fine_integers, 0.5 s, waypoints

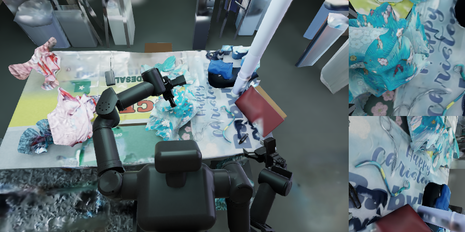R 254 -431 193, 76 31 -57, 38 -92 1, 107. L 543 -10 212, 9 -37 -92, -97 -23 0, 107. Camera -128 23 1241, 48 -3 -88, -2 -100 2
25418,-43076,19285,-25925,-5225,-13579,10660,54297,-965,21232,22473,-17796,4449,10660

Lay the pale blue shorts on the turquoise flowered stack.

25418,-43076,19285,-25925,-5225,-13579,10660,53307,-707,22861,22422,-17829,4521,10660
